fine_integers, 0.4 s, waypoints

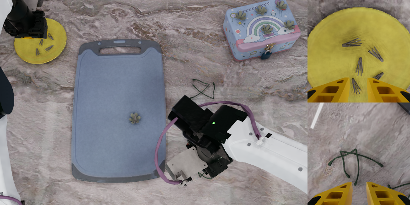R 175 -113 51, 0 1 -100, 83 56 1, 16. L 516 335 48, 13 0 -99, -1 -100 0, 19. Camera -1 -10 871, 36 2 -93, 1 -100 -2
17498,-11297,5115,14752,27722,121,1572,51597,33489,4850,-31309,211,-2057,1922

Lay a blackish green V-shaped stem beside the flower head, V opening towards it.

18103,-10551,3348,14666,27619,730,1600,51610,33490,4866,-31309,210,-2067,1906
